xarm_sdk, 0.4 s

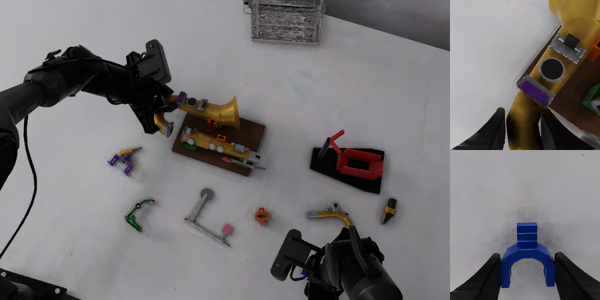R 220 -181 29, -2 -1 -100, 99 -13 -2, 40. L 441 199 64, 35 -49 -80, -81 -58 1, 28. Camera 91 -45 899, 32 12 -94, 34 -94 0
right.set_servo_cartesian([219.6, -180.7, 28.6, -179.1, 0.7, 82.3])
right.set_gripper_position(349)
left.set_servo_cartesian([441.0, 199.0, 64.1, 179.5, -36.7, -54.0])
left.set_gripper_position(241)

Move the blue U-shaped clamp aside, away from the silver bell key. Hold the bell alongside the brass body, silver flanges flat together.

right.set_servo_cartesian([221.9, -210.1, 31.7, -179.8, 0.1, 102.6])
right.set_gripper_position(0)
left.set_servo_cartesian([442.6, 186.1, 64.2, 180.8, -37.5, -55.1])
left.set_gripper_position(0)
